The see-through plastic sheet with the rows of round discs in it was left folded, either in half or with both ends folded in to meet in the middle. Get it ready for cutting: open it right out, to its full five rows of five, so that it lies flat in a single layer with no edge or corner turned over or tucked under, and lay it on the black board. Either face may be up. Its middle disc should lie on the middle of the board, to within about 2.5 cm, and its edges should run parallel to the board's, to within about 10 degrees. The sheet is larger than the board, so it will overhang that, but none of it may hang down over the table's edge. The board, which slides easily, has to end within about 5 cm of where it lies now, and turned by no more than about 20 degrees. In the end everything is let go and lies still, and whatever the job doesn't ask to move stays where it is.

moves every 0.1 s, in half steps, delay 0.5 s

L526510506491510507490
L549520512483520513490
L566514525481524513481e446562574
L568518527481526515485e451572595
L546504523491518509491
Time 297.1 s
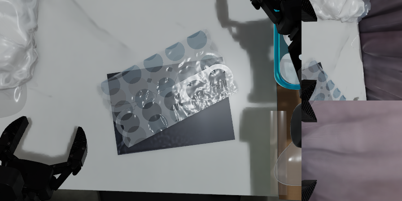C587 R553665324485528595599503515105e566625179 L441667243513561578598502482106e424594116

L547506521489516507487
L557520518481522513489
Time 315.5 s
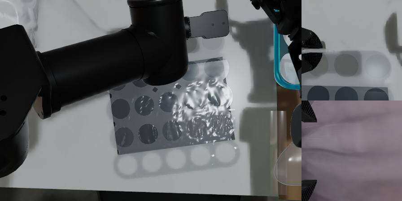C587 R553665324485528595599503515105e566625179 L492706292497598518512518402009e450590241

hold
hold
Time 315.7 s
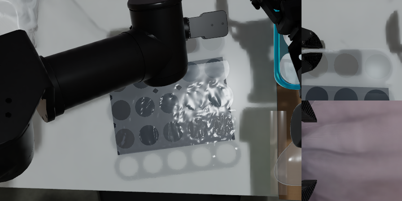C587 R553665324485528595599503515105e566625179 L492708292497598517513518402009e450592240

hold
hold
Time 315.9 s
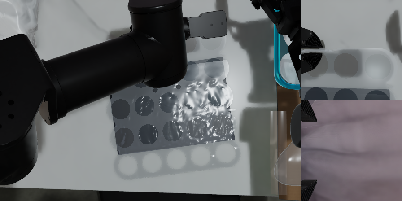C587 R553665324485528595599503515105e566625179 L492709292497598517513518402009e451593239

L502500498500500500514
L500500498500500500514
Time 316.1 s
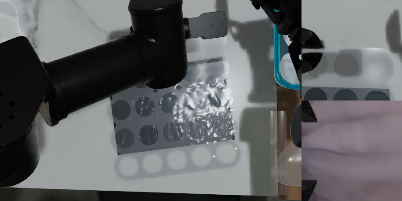C587 R553665324485528595599503515105e566625179 L492709292497598517513518402009e451594238

L502500500500500500512
L502500500500500500505
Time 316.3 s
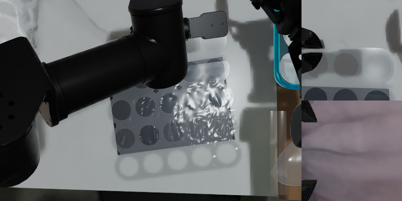C587 R553665324485528595599503515105e566625179 L492709292497598517513517402009e451594238

hold
hold
hold
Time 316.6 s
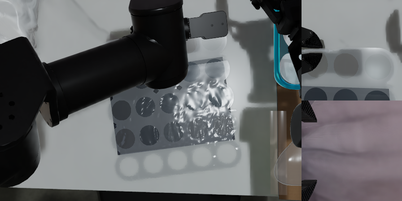C587 R553665324485528595599503515105e566625179 L492709292497598517513517402014e451594238

hold
L496474500
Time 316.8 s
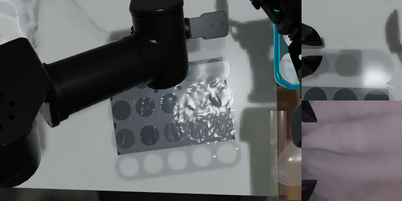C587 R553665324485528595599503515105e566625179 L493709292497598517513518402020e451594238

L492446497
L480420501
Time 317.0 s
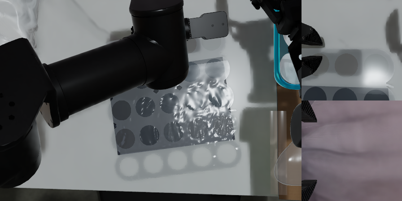C587 R553665324485528595599503515105e566625179 L493709291497598517513517402021e451594238

L466408498
L446412494
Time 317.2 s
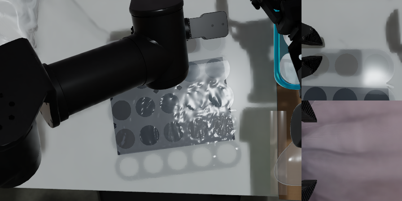C587 R553665324485528595599503515105e566625179 L493709291497598517513517402021e451594238

L435420489
L449448490
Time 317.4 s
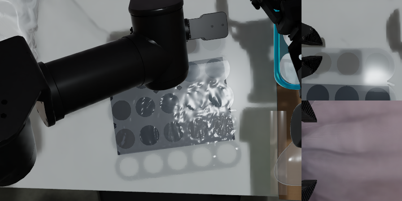C587 R553665324485528595599503515105e566625179 L492708290497599517513517402021e449593239

L474472496
L486486495
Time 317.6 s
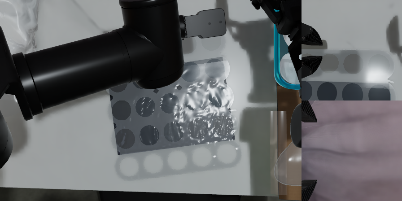C587 R553665324485528595599503515105e566625179 L490700290497599517513517402021e443590241

L484488499
L486490501
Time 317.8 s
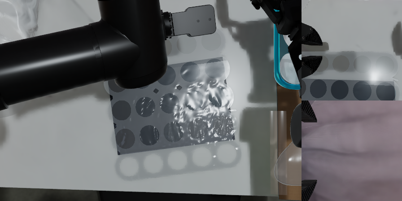C587 R553665324485528595599503515105e566625179 L482690289497599517513517402021e431585243

L488490501
L488490499
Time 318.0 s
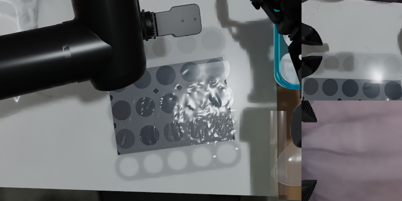C587 R553665324485528595599503515105e566625179 L477685288497598517513517402021e425582243

L488490499
L490492499
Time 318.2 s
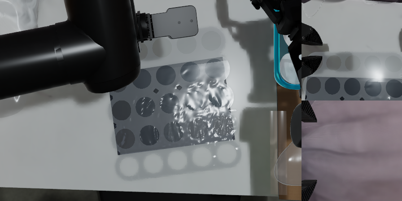C587 R553665324485528595599503515105e566625179 L476684287497599517513517402021e423582243

L496496502
Le498488504
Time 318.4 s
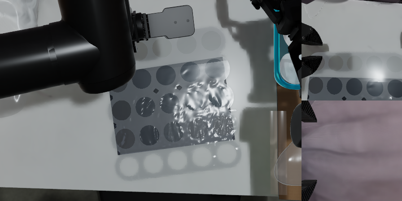C587 R553665324485528595599503515105e566625179 L475683287497599517513517402021e421581243

Le500488504
L498498504
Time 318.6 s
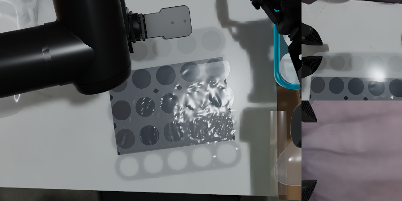C587 R553665324485528595599503515105e566625179 L474683287497599517513517402021e420580243

hold
hold
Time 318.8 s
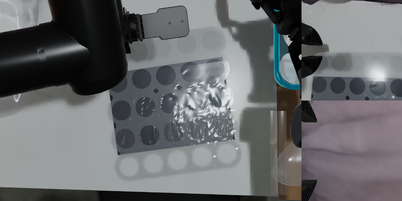C587 R553665324485528595599503515105e566625179 L473682286497599517513517402021e419580243

hold
hold
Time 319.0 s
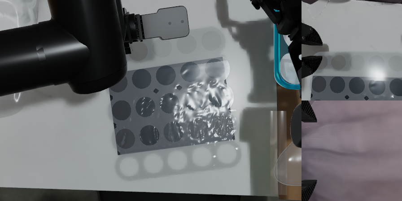C587 R553665324485528595599503515105e566625179 L473682286497599517513517402021e419579243

hold
hold
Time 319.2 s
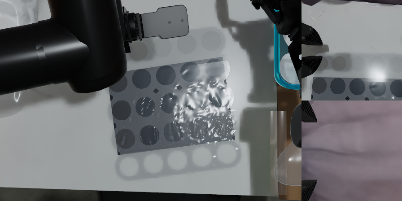C587 R553665324485528595599503515105e566625179 L473682287497598517513518402021e419579243

hold
hold
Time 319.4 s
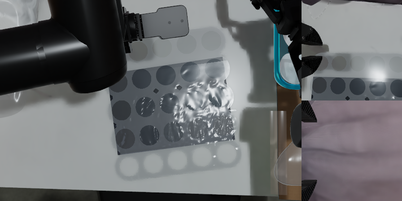C587 R553665324485528595599503515105e566625179 L473682287497598517513517402022e419579243

hold
hold
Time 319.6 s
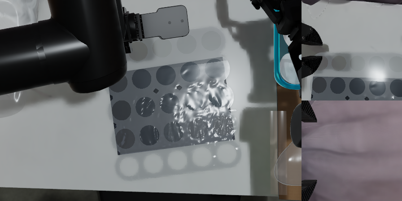C587 R553665324485528595599503515105e566625179 L473682287497598517513517402022e419579243

hold
hold
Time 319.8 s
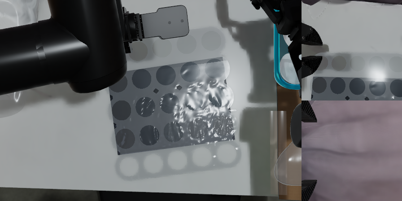C587 R553665324485528595599503515105e566625179 L473682287497598517513517402022e419579243

hold
hold
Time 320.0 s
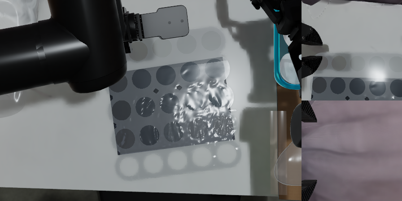C587 R553665324485528595599503515105e566625179 L473682287497598517513517402022e419579243

hold
hold
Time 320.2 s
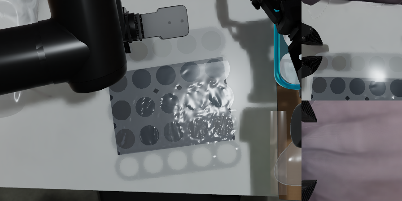C587 R553665324485528595599503515105e566625179 L473682287497598517513517402022e419579243

hold
hold
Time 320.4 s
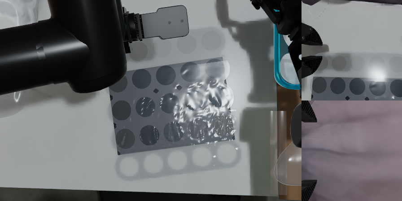C587 R553665324485528595599503515105e566625179 L473682287497598517513517402022e419579243

done
